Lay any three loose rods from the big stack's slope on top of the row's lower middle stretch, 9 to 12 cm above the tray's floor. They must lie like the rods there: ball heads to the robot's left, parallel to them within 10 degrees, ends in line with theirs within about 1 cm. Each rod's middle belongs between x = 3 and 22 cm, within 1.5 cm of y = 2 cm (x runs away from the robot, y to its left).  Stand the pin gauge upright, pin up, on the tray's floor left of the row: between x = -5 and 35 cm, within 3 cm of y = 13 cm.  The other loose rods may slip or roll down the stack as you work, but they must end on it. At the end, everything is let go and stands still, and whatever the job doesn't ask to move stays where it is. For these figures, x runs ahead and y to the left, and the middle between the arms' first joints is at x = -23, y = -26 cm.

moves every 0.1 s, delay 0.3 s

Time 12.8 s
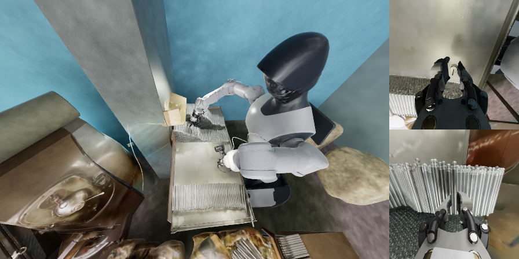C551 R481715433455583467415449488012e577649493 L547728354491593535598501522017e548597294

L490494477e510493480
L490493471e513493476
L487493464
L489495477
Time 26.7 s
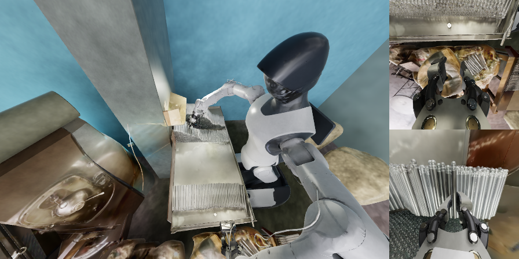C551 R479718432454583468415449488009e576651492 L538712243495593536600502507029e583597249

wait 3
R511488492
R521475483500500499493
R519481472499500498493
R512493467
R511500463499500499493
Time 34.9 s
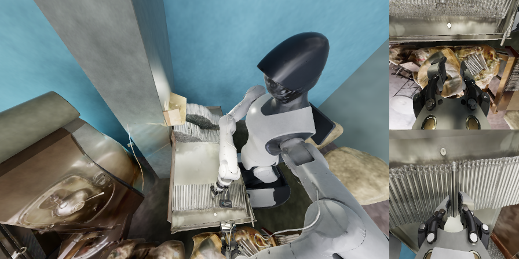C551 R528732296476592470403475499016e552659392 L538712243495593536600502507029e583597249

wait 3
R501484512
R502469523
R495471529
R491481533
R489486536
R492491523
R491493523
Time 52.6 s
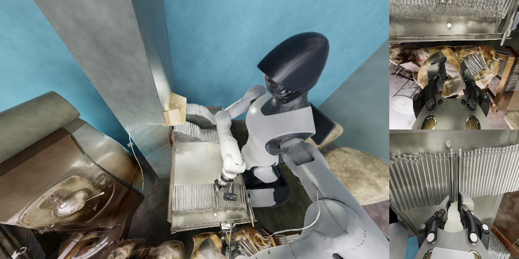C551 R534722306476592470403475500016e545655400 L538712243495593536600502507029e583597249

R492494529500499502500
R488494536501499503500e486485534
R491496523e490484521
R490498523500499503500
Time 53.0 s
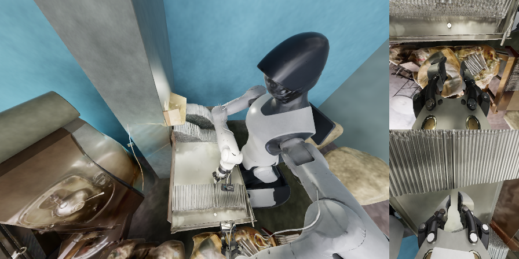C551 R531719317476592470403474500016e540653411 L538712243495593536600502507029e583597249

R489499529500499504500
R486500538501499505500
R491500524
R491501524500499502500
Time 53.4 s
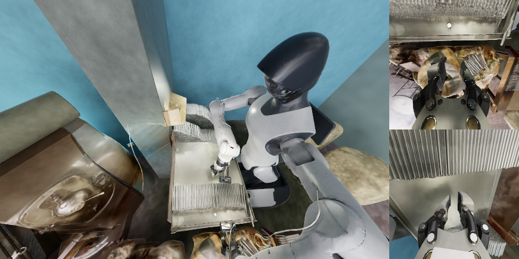C551 R527718328472591470405470499016e537649421 L538712243495593536600502507029e583597249

R490500529500499503500e497487528
R487500537501499504500e499485533
R490500525501499503500
R490500525501500503500
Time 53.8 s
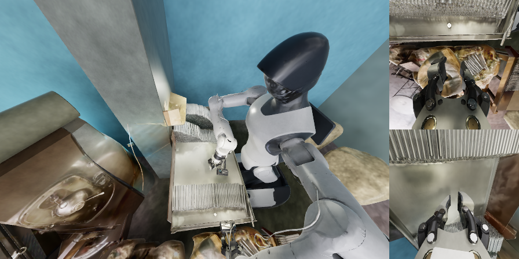C551 R523717338469590469406466498016e535647432 L538712243495593536600502507029e583597249

R490500530500499504500
R487500537500499504500
R492501525
R491501525501499503500
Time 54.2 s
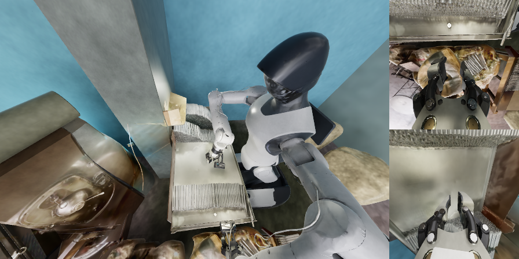C551 R519717349464588469408461496016e536643443 L538712243495593536600502507029e583597249

R490500529501498504500
R487501537501500504500
R492500524
R493500525501499502500
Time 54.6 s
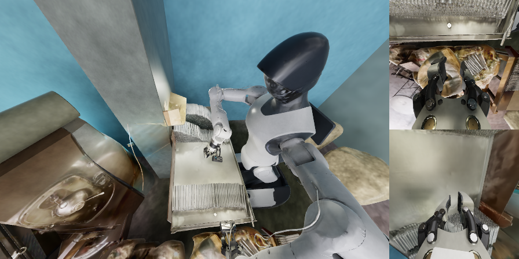C551 R515717361461587469410457494016e538641453 L538712243495593536600502507029e583597249

R490499530500498503500
R487501538501500504500e521501535
R492501526e515504523
R494502524500500501500
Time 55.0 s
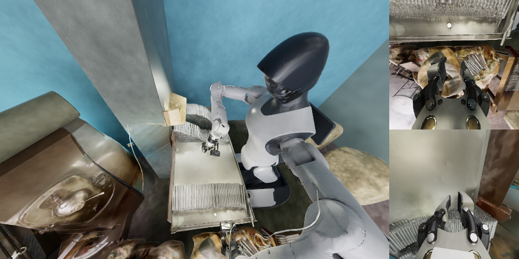C551 R511716371457585468412453493016e543639464 L538712243495593536600502507029e583597249

R491500529500498503500
R488500538500500504500
R492501525
R492501525501500502500
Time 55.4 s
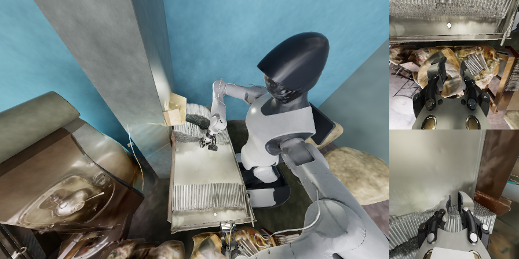C551 R507716382454583468414449491016e549639474 L538712243495593536600502507029e583597249

R490500530501498503500
R488500538501500503500
R493501526e520502516
R493501525500500502494e521504515
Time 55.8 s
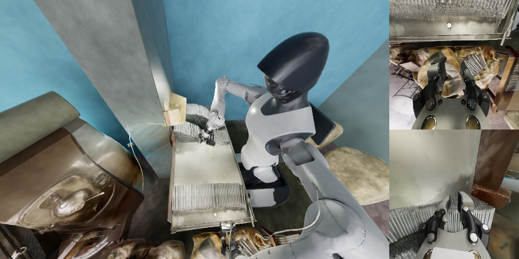C551 R503716393451581468417445490016e557638482 L538712243495593536600502507029e583597249

R491502529500499503494
R489503538500500504500
R493504526
R494506527
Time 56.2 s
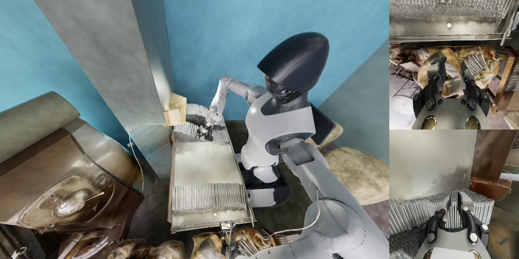C551 R499715404448578467420442489012e565637489 L538712243495593536600502507029e583597249

R492506530
R490507537
R493505526
R495504520
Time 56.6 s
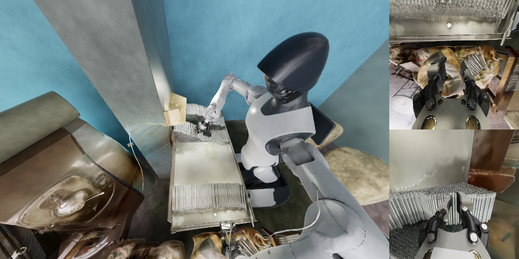C551 R495717415446577466421440489011e572636493 L538712243495593536600502507029e583597249

R495505518
R495505519
R497504516
R498504512
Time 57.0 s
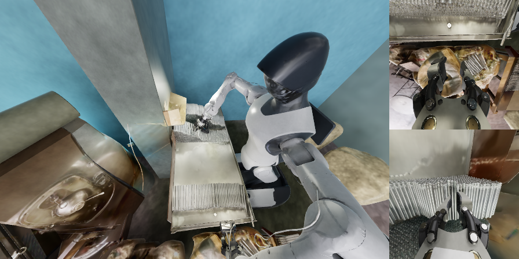C551 R493718424446577467421440489011e577636496 L538712243495593536600502507029e583597249

R498504510
R498503509
R499503509
R499503508
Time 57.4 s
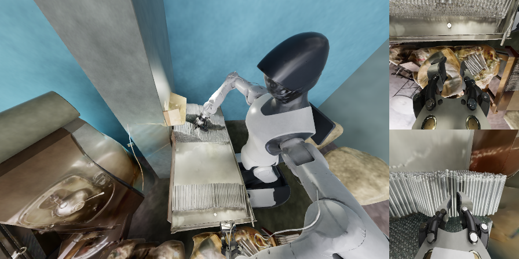C551 R491720429446577467421440489011e579636497 L538712243495593536600502507029e583597249

R499503508
R499502505
R500502503
hold
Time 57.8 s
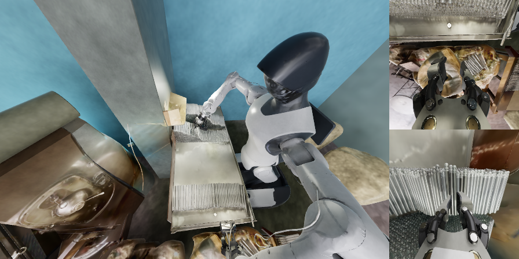C551 R491720432446577467421440489011e580636497 L538712243495593536600502507029e583597249

hold
hold
hold
hold
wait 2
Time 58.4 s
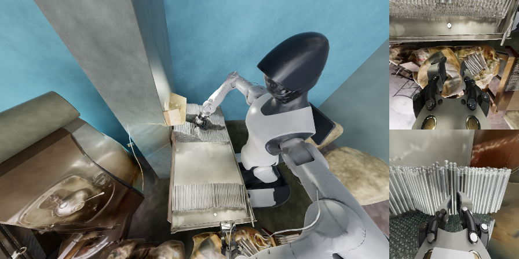C551 R490721432446577467421440489011e580635497 L538712243495593536600502507029e583597249

R498500500501500492500
R496500500502501485500
R490497498501501492500
R490499497
R496503498
R499504498
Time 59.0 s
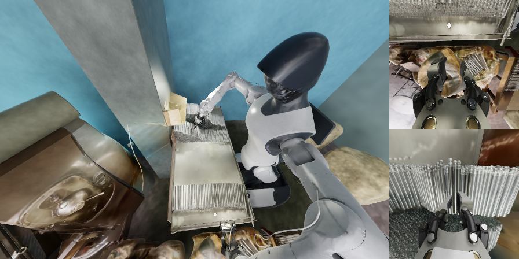C551 R490721433456585469413451489011e576635495 L538712243495593536600502507029e583597249

R499504497
R499504498
R499503498
R500503498
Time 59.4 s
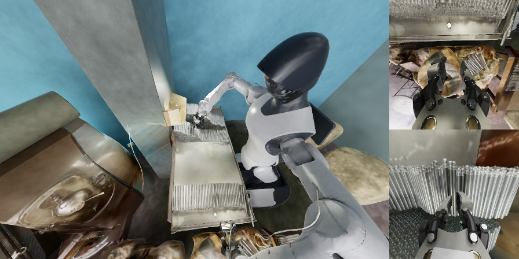C551 R488722433456585469413451489011e574635495 L538712243495593536600502507029e583597249

R500503498
R499503498
R499503498500500500490
R499504498500500500490
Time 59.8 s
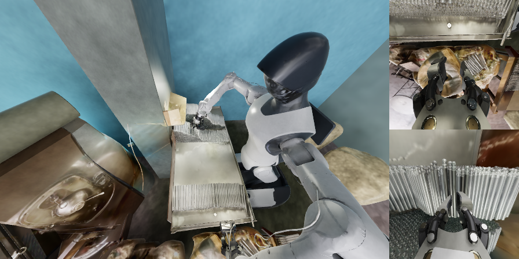C551 R488723432456585469413451489011e574635494 L538712243495593536600502507029e583597249

R500503498500500500493
R500503499500500500493
R499505499500500500493
R500503498
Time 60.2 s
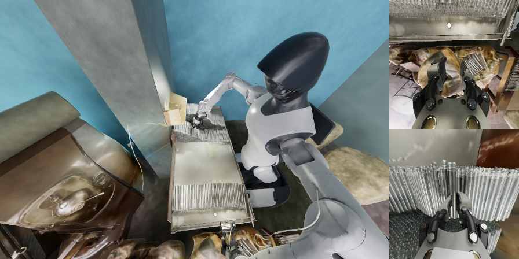C551 R488723432456584469413451489008e573635494 L538712243495593536600502507029e583597249

R501501500
R502499502
R502499502
R500500500
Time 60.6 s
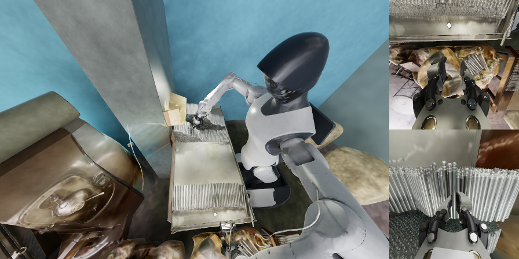C551 R488723432456584468413451489008e573635494 L538712243495593536600502507029e583597249

R500500500
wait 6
R511487491
R521474483
R519479471499500499493
R512491467
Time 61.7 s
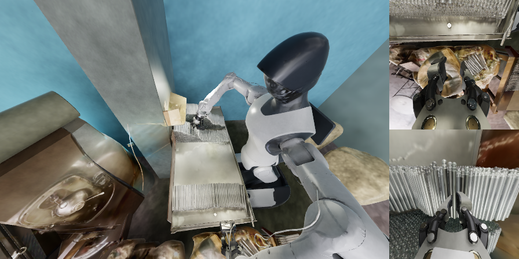C551 R490722432457585470413452489008e574635494 L538712243495593536600502507029e583597249

R511498463499500499493
R509499473
R508500473499499499493
R510500469500501499493
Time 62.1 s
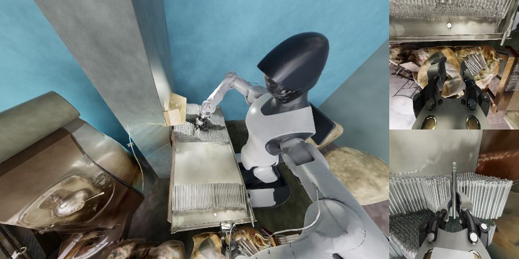C551 R496717420458586470412454491008e573634494 L538712243495593536600502507029e583597249

R513500461499500498493e480510487
R509500472e488510491
R509500473
R511500469500500498493
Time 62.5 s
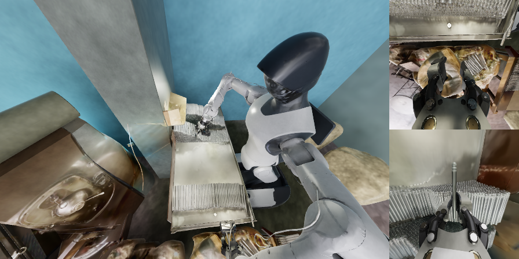C551 R501717409460587470411456492008e566636490 L538712243495593536600502507029e583597249

R514500461499499497493
R508499473
R509500473
R511500469500501499493
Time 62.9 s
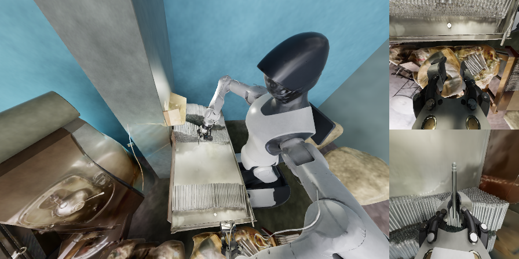C551 R505718398462588470409458493008e560639485 L538712243495593536600502507029e583597249

R515500461499500498493
R510499472e488512484
R509499473499499499493e489514483
R510500469499501498493
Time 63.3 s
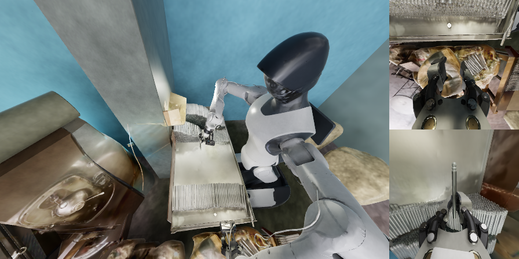C551 R509718387463588470409460494008e553641478 L538712243495593536600502507029e583597249

R513500461
R509500473
R510500473499500498493
R510500470
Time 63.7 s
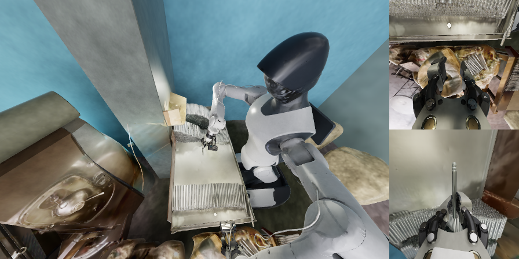C551 R513718376465589470408462495008e547645469 L538712243495593536600502507029e583597249

R513499462499500498493
R510500473
R509499473
R510500469499501499493
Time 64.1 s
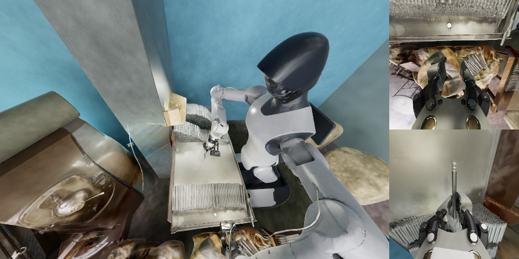C551 R517719365467590471407464496008e542648459 L538712243495593536600502507029e583597249

R514500462499501498493
R509500474
R510499473499500498493
R510500469
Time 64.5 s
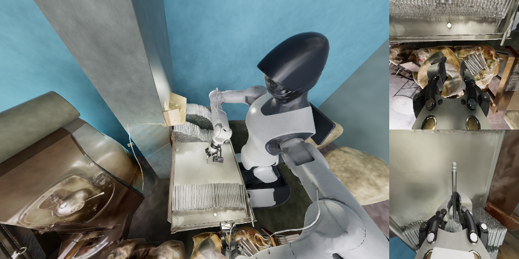C551 R521719354468590471406466497008e539650449 L538712243495593536600502507029e583597249

R513499462499500498493e494498463
R510499474e495493474
R508499474499500500493
R510500469499501499493
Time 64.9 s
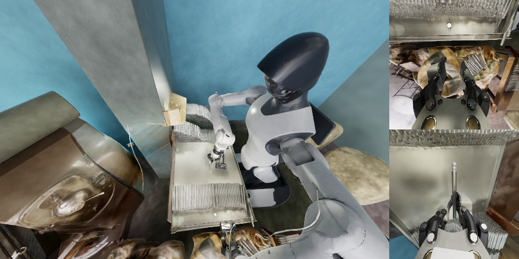C551 R526719343471591471405469498008e537652437 L538712243495593536600502507029e583597249

R514500463499500498493
R510500474
R510500474499501499493e501493473
R511501469500502498493e503492467
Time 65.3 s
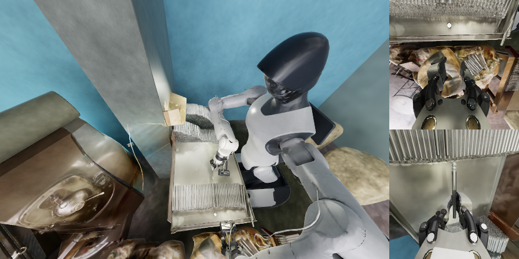C551 R530719331472591470404471499008e537651426 L538712243495593536600502507029e583597249

R511500463500500499493
R508500475
R508504475
R508508469
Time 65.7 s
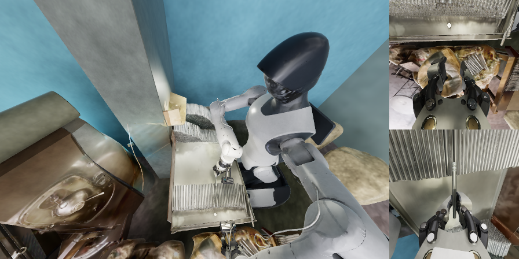C551 R533720320474592471404473500008e538650414 L538712243495593536600502507029e583597249

R510510465499500499493
R508507476
R505507481
R503508482
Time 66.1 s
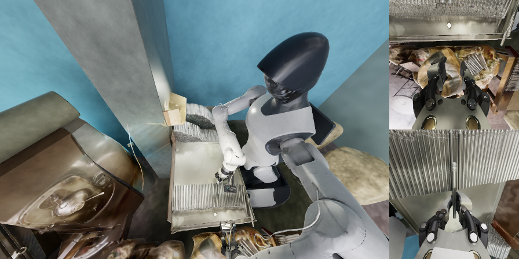C551 R536722309475592471403474501008e542651404 L538712243495593536600502507029e583597249

R503508483
R503507486
R502505488
R502504490
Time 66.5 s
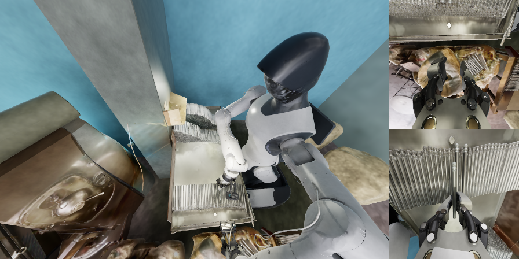C551 R538725303475592470403474501008e546653397 L538712243495593536600502507029e583597249

R502503491
R502504492
R502503492
R502503492
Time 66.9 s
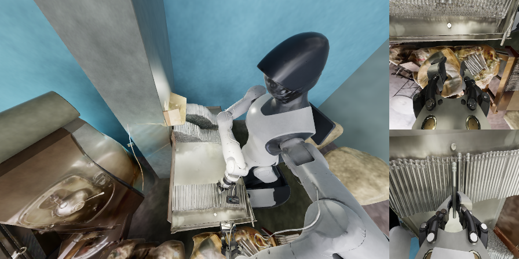C551 R538727299475592471403475501008e548654393 L538712243495593536600502507029e583597249

R501502494
R501501497
hold
hold
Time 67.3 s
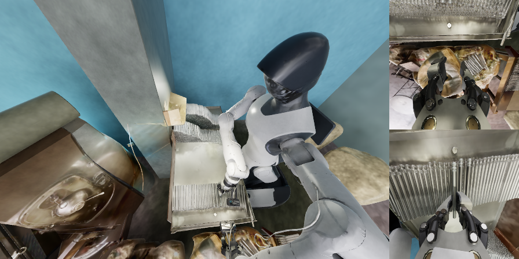C551 R539728297476592471403475501008e550654390 L538712243495593536600502507029e583597249

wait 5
R499503499
R499506499
R500506500
R501505500
R500505499
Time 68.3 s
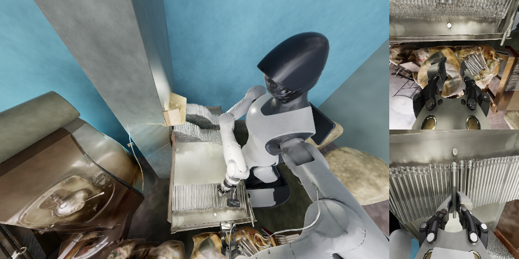C551 R538730296475592470403474501008e551655390 L538712243495593536600502507029e583597249

R500504499
R500503500e504508501
R501502500500500500514e503508501
R502501501500501498509
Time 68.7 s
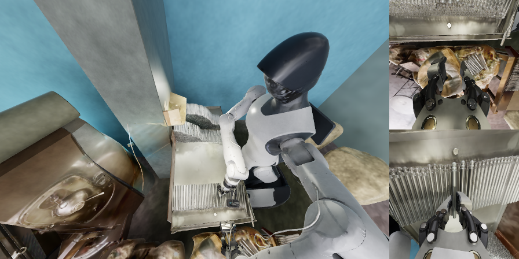C551 R538731296475592470403474501008e552656390 L538712243495593536600502507029e583597249

R499500502500500499506
R498500502
hold
hold
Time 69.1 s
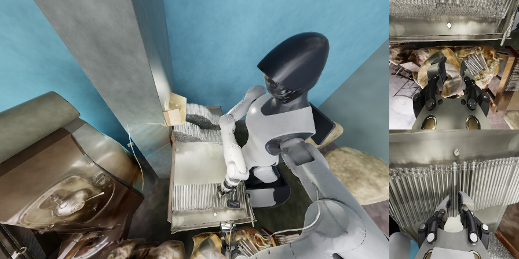C551 R539732296475592470403474500016e552657390 L538712243495593536600502507029e583597249

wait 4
R503482503
R505464507
R502456512
R497457519
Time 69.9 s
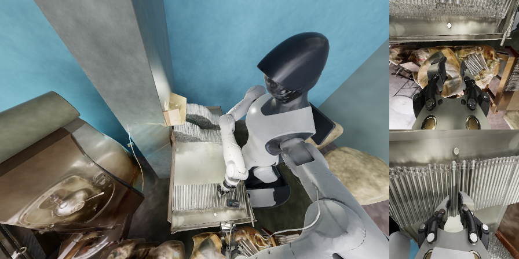C551 R539730297476593471403475500016e550656391 L538712243495593536600502507029e583597249

R496475513
R496491504
hold
hold
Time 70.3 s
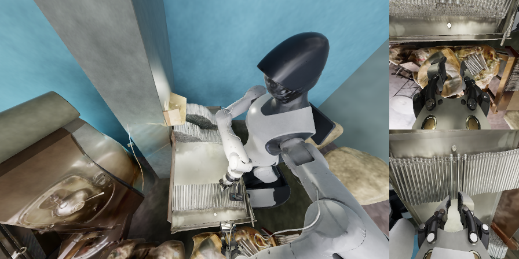C551 R540714302476592470403475500016e546651396 L538712243495593536600502507029e583597249

hold
hold
hold
hold
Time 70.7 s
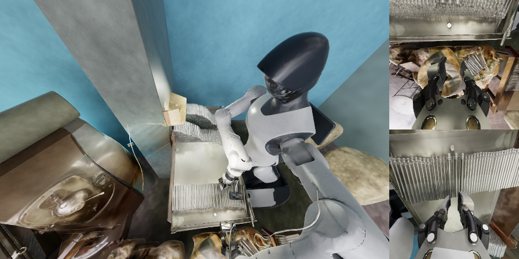C551 R539714302476592470403475500016e545651397 L538712243495593536600502507029e583597249

hold
hold
hold
hold
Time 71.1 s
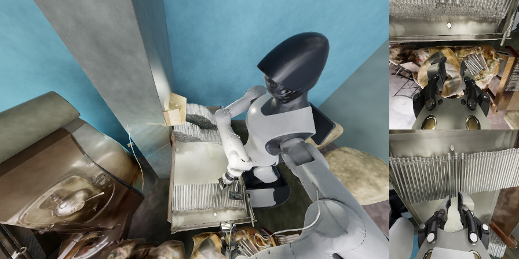C551 R539714302476592470403475500016e545651397 L538712243495593536600502507029e583597249

hold
hold
hold
hold
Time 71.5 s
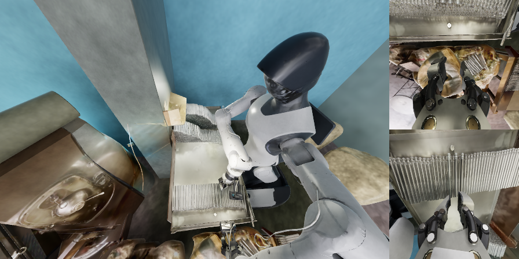C551 R539714302476592470403475500016e545651397 L538712243495593536600502507029e583597249

done
